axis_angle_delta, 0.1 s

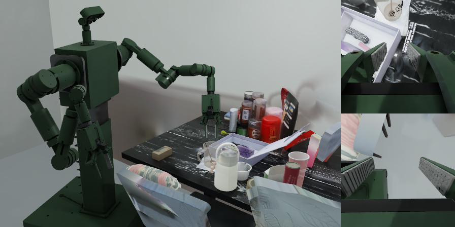R 320 -441 101, 31 -1 -95, -2 -100 0, 85. L 626 112 89, 16 -45 -88, -99 -8 -14, 44. Camera 1033 -1614 854, -32 88 -34, 94 34 0

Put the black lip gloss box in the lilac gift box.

left position: -1.0 -0.7 0.3; rotation: -0.11 -0.13 -0.99 8.1; gripper: 4.5
